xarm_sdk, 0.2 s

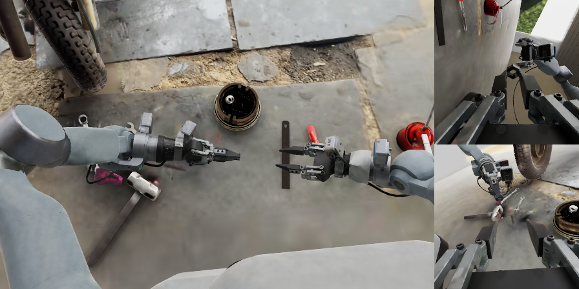R 321 -125 240, 28 91 -32, 88 -37 -29, 43. L 339 -8 235, -17 -98 -12, 18 -15 97, 17. Camera 110 57 1192, 26 -3 -96, -10 -99 0
right.set_servo_cartesian([320.6, -125.2, 239.8, -138.2, -64.3, 28.3])
right.set_gripper_position(360)
left.set_servo_cartesian([338.7, -7.6, 234.7, 96.8, 11.6, -8.7])
left.set_gripper_position(139)

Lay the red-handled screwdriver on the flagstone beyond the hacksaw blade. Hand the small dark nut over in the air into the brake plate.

right.set_servo_cartesian([320.3, -105.2, 238.4, -129.2, -69.9, 23.5])
right.set_gripper_position(371)
left.set_servo_cartesian([338.4, -7.6, 234.5, 96.8, 11.6, -8.7])
left.set_gripper_position(0)
